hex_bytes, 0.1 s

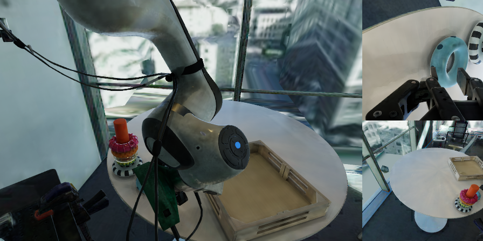R -66 441 429, -43 75 51, -47 -67 58, 33. Camera 495, -1 48 88, 100 1 0

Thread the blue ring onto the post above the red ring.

800800800800800800A11
